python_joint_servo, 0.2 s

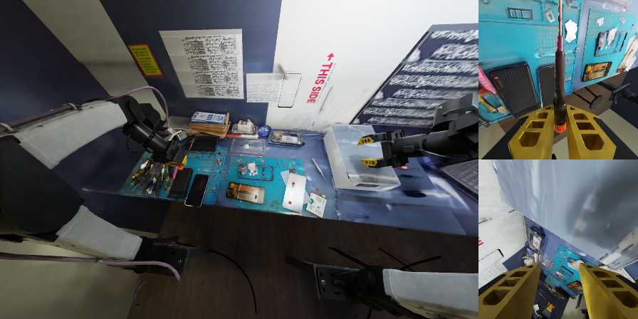R joints -22 98 81 -56 -29 55, 379 -371 158, 42 36 -83, -83 -21 -51, 47. L joints 7 104 84 -80 28 12, 306 268 132, -9 -48 -87, -2 -88 48, 11. Camera 76 5 554, 52 10 -85, 10 -99 -5
right.servo_j([-0.376, 1.714, 1.416, -0.973, -0.499, 0.959])
right.gripper.move(0.047)
left.servo_j([0.115, 1.816, 1.472, -1.396, 0.491, 0.211])
left.gripper.move(0.011)

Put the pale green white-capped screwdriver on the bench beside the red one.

right.servo_j([-0.314, 1.616, 1.299, -0.874, -0.675, 0.967])
right.gripper.move(0.049)
left.servo_j([0.017, 1.806, 1.518, -1.378, 0.620, 0.081])
left.gripper.move(0.000)
